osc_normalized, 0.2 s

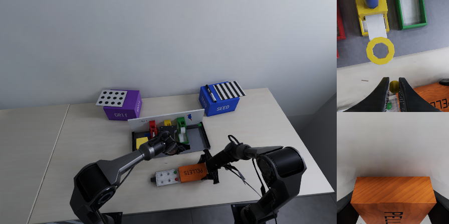R 207 -141 16, -5 50 -86, -100 -10 0, 72. L 281 -6 122, 29 -17 -94, -10 -98 15, 12. Camera -77 17 874, 62 -1 -79, -6 -100 -3

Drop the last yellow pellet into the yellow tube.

[0.000, -0.002, 0.003, 0.008, -0.005, 0.000, 0.14, 0.251, 0.002, 0.163, -0.008, -0.137, -0.191, 0.84]
